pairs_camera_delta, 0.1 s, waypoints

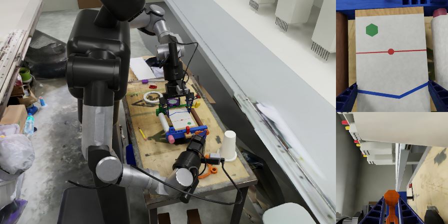R 157 91 1205, 51 -55 66, 2 78 63, 19. L 48 10 1296, 14 98 16, -96 17 -22, 92. Camera 905, 0 -79 -62

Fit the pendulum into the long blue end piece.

R: position x=-2 y=-2 z=+3 rotation rx=+0.2 ry=+0.0 rz=-0.6 grip=-19 | L: position x=+0 y=-1 z=+0 rotation rx=-0.2 ry=+0.1 rz=-0.2 grip=-41
